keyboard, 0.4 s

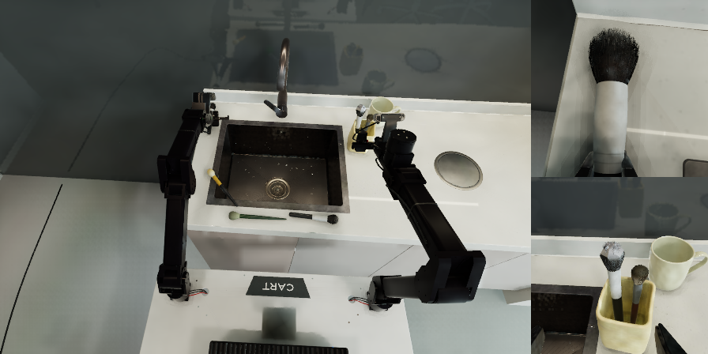R 338 698 580, 0 35 94, 100 -1 1, 71. L -227 900 814, 0 75 67, 100 -2 2, 17. Camera 912, 0 86 51, 100 0 0

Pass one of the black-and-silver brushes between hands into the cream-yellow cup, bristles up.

R> s1 L> d5 r55 s44 i1 e1 l1 x17
